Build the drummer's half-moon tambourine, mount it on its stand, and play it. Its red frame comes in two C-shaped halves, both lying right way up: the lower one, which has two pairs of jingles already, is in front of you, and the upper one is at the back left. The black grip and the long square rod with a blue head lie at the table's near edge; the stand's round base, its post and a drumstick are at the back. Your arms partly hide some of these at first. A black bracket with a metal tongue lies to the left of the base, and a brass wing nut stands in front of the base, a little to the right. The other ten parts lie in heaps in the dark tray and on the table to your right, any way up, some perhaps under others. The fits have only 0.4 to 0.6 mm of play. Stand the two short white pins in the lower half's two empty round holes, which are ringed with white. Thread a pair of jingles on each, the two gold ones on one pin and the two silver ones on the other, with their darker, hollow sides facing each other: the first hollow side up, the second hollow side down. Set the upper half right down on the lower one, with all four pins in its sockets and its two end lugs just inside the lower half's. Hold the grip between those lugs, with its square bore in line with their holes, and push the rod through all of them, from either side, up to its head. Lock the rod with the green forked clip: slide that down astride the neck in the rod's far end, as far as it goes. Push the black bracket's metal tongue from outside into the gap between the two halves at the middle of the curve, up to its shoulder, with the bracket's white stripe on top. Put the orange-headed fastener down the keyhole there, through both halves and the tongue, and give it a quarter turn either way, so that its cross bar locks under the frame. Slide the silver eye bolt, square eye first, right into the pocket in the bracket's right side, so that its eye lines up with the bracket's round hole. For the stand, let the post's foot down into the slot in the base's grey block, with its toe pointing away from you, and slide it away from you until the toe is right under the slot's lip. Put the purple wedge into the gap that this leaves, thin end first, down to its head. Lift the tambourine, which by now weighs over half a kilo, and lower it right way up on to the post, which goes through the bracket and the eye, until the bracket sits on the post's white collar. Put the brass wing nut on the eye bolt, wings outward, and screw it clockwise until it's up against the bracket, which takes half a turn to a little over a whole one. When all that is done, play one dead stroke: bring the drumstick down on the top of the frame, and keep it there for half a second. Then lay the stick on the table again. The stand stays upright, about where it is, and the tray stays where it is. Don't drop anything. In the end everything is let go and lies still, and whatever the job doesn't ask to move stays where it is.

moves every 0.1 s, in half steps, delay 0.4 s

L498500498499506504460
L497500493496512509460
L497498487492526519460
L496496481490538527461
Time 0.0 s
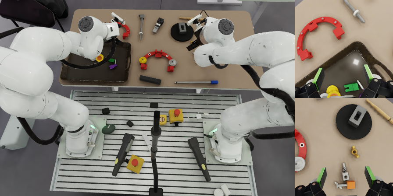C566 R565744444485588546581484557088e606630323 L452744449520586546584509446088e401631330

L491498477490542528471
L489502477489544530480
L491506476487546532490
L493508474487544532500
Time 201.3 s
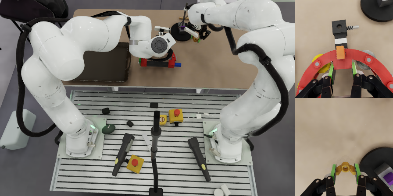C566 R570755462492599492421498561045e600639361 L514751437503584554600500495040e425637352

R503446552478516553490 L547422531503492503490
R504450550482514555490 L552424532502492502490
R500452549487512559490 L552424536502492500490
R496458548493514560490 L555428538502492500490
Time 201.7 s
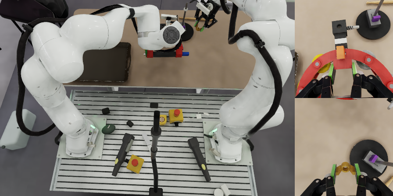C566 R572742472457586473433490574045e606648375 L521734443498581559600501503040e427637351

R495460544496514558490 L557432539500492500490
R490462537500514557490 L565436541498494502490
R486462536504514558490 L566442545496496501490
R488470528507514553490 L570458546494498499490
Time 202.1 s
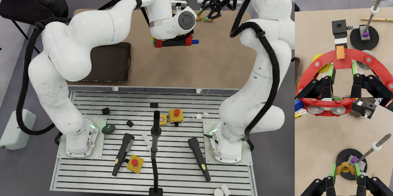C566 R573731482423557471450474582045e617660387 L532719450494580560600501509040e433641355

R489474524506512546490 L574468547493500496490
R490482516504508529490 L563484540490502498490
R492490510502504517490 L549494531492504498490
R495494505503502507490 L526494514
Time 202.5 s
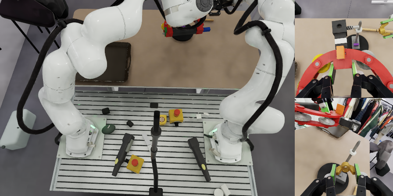C566 R572724489405524479471458586045e625669392 L542709457492580559599501513040e443648361

L508490502
L499488494
L501490496
L500494498
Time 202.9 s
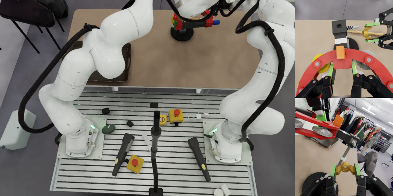C566 R570720493401501486488450586045e629673393 L556707467494584554599500511040e456665370

L500492498
L500494498
L500496498
hold
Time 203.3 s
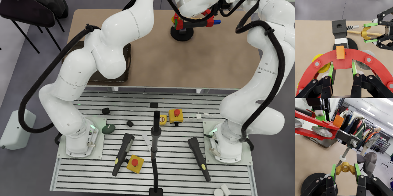C566 R570720493401500486488450586045e629673393 L556707466494584554599500511040e457666370

hold
hold
hold
hold
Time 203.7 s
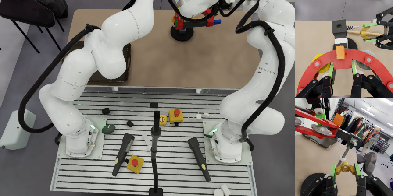C566 R570720493401500486488450586045e629673393 L556706466494584554599500511040e457666370

L500502500
L500504500
L500510500
L500512500
L498514502
L498510502
L498510502
L500512500
L500514500
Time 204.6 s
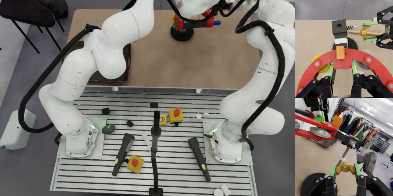C566 R570720493401500486488450586045e629673393 L556707466494584554599500511040e457666370

L500512500
L498514502
L498518500
L500524502
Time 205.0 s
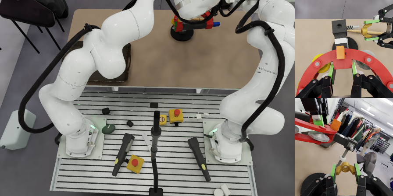C566 R570720493401500487488450586045e629673393 L556710466494584554599500511040e456665370

L500522500
L500514502
L500510502
L500510502
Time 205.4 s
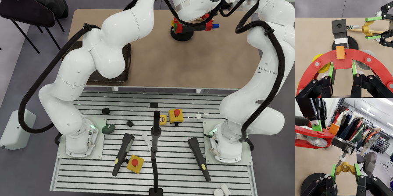C566 R570720493401500487488450586045e629673393 L556714466494584554599500511040e456664370

L500514500
L500514500
L500512502
L500508502
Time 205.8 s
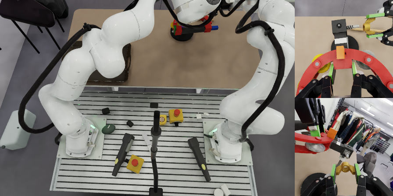C566 R570720493401500487488450586045e629673393 L556717466494584554599500511040e456664370

L500506500
hold
hold
hold
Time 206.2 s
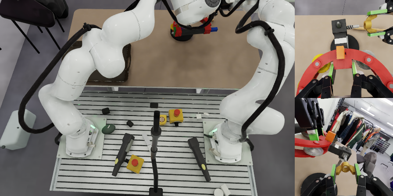C566 R570720493401500487488450586045e629673393 L556720466494584554599500511040e456664370

hold
R498498500
R496498499
R490498498504500501490
R484498497
R482498496504502501490
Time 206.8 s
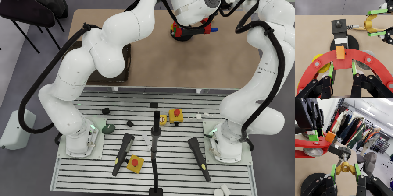C566 R570720493401500487488450586045e629673393 L556720466494584554599500511040e456664370

R484500497
R486500497
R486500497
R486500499
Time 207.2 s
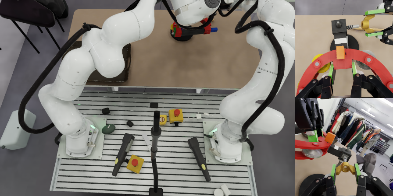C566 R568719493401500486488448585045e629673393 L556720466494584554599500511040e456664370

R488500497
R490500498
R490500498
R490500500e509498496
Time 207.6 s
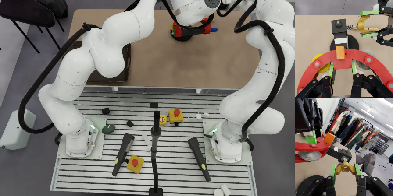C566 R565719492401499487489447584045e628671393 L556720466494584554599500511040e455664370

R490498500e511498496
R492500498
R490500498
R486502497
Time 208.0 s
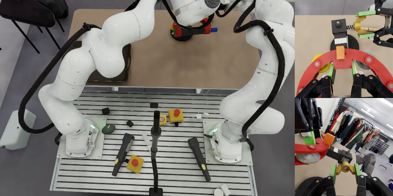C566 R563719492401499487489447584045e627671392 L556720466494584554599500511040e455664370

R486500499
R492500498
R494500499
hold
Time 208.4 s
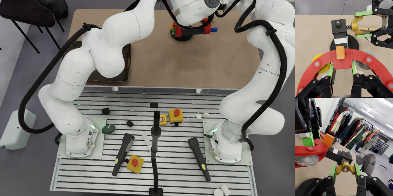C566 R561719492401499487489447584045e628670392 L556720466495584554599500511040e455664370

hold
hold
hold
hold
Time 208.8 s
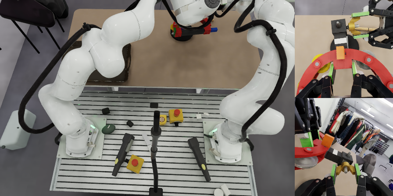C566 R560719491401499487489447584045e627670392 L556720466495584554599500511040e455664370

hold
hold
hold
R500500502494500499490
R500500502488500497490
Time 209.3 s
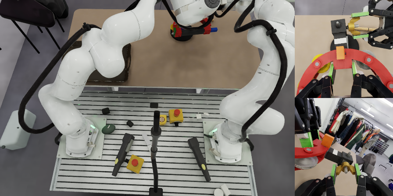C566 R560719491401500487489447584045e627670392 L556720466494584554599500511040e455664370

R500498502478500497490
R500498502468498495490
R500498502457498493490
R500498502449498491490
R500500502441500491490
R500500502433500490490
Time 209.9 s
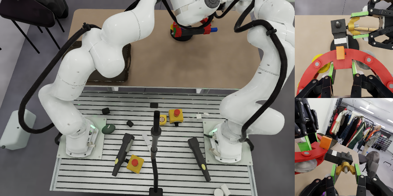C566 R560719491401500487488459590045e627670392 L556720466494584554599500511040e455664370

R500498502430500491490
R500498502433500490490
R500500502433500490490
R500498502431500489490
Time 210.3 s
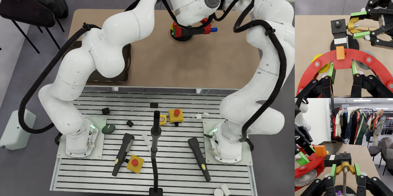C566 R559719491401500486486494599045e627670392 L556720466494584554599500511040e455664370

R500498502430500491490
R500500502432500492490
R500500502432500492490
R500500502431498489490
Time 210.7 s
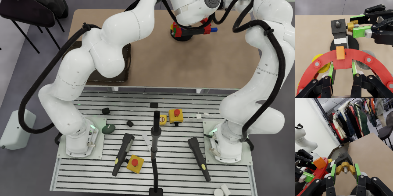C566 R559719491401501486489552585045e626670392 L556720466494584554599500511040e455664370

R500500502431498489490
R500500502433498490490
R500500502432500492490
R500500502432500492490
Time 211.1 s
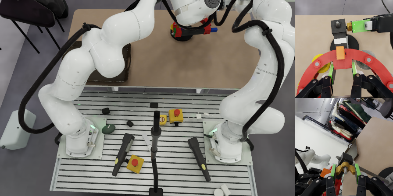C566 R559719491401500486494588547045e625670392 L556720466494584554599500511040e455664370

R500500502431500489490
R500500502431500489490
R500498502433500490490
R500498502432500492490
